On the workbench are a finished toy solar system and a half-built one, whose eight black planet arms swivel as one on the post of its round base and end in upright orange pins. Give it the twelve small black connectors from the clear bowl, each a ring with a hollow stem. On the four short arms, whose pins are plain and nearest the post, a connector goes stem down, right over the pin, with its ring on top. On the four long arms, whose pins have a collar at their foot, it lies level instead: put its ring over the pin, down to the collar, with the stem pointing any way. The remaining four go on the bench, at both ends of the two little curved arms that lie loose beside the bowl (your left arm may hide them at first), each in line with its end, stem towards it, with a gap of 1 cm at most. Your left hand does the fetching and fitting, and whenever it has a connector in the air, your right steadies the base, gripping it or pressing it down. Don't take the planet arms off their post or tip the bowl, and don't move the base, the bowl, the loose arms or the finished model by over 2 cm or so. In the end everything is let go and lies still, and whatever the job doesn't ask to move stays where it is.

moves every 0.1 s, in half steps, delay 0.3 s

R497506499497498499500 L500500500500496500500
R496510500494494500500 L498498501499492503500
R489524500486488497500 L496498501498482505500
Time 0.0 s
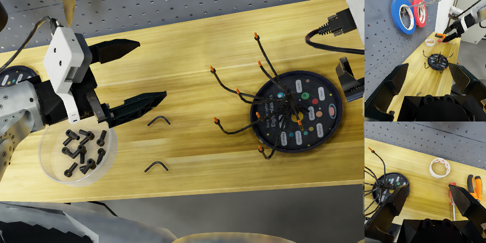C558 R513651339494571570598491517082e506610266 L447633336584537539542500409082e394612275

R485532499481482496500 L494498502496474506500
R481548494474478495500 L491502504495468508500
R480556493469474492500 L487506505492464514500
R478558493471476492500 L482516505489462517500
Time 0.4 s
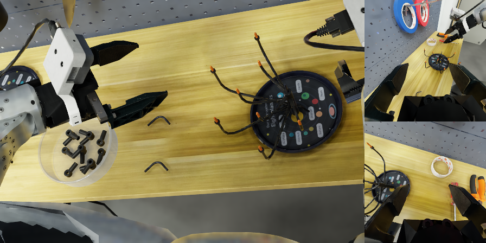C558 R512653339492574566597491522082e507610267 L447633336581539544548499412082e394613274

R479560491473478491500 L481524501486462518500
R481558488481484494500 L480534499482466520500
R479552491486490497500 L478540498480468520500
R485540493493494498500 L476546498476470522500
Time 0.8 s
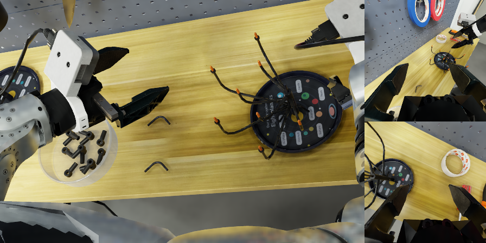C558 R507663338486585551592492538082e506607275 L444635337564549559568499427082e397615270

R490530497 L476550498476470520500
R497520499 L476554498474472521500
R499514503 L474560495469472520500
R501508502 L474560495468476518500
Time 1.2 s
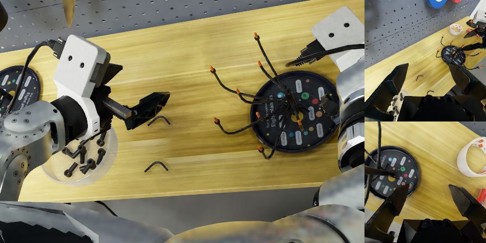C558 R504670337484588545590494543082e503607279 L440642337546563562581499441082e402616271

R499506503 L476554494472480515500
R499502503 L476546494477482513500
L487528494486490509500
L490524495488492507500
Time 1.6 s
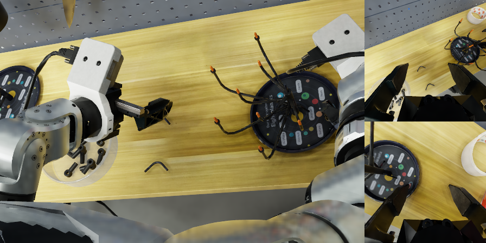C558 R504673337485588545590494543082e502607280 L437651337531577556589498454082e407618274

L491520499489494506500
L493520498489492506500
L493520498489494506500
L495518498491494505500
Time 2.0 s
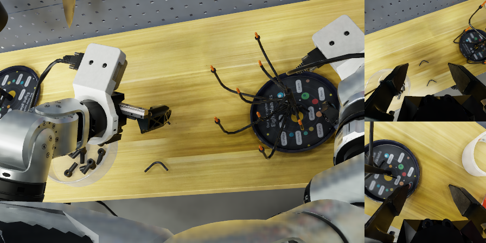C558 R504673337485588545590494543082e502607281 L434656336524583551592498460082e409618276

L493518498491494505500
L495516498491494504500
L497510499493498503500
L499506498
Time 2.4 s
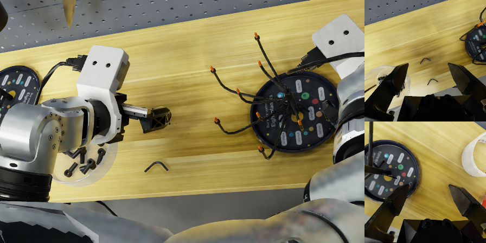C558 R504673337485588545590494543082e502607281 L433659336520586547593499464082e411618277

hold
hold
hold
hold
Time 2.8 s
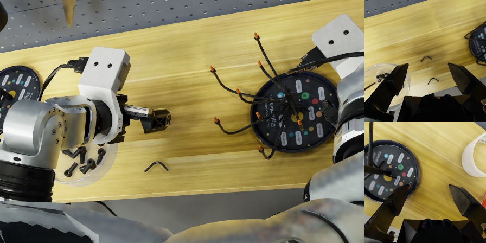C558 R504673337485588545590494544082e502607281 L432660336518587545594498466082e411618278

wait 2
R500502500 L490500497
L480500497
R500504500 L454498492
R500506500 L436496490
R499506498 L452494492
R500506496 L453492494
